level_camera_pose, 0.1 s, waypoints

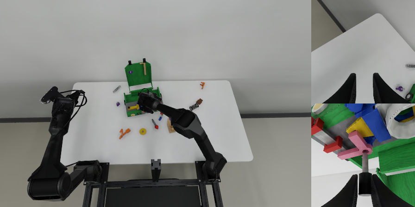R -16 877 559, 19 79 59, -95 0 31, 15. L -409 674 391, -39 77 51, 59 -21 78, 17. Camera 991, 1 87 50, 100 -1 0
R496719390519579559405500531015 L398668348461577551559479578017

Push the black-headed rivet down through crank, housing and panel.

R496719390518579559405499531000 L398668348461577551560479578016
